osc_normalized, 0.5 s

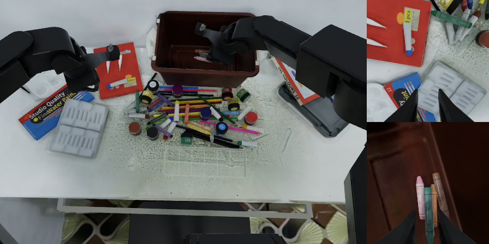R 607 -45 39, 25 39 -89, 94 -32 12, 27. L 456 282 121, 4 -9 -100, -92 -40 0, 25. Camera 138 47 731, 33 -1 -94, 0 -100 1

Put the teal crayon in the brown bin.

[-0.013, -0.006, 0.154, 0.000, 0.005, -0.001, 0.44, 0.000, 0.000, 0.000, 0.000, 0.000, 0.000, 0.49]
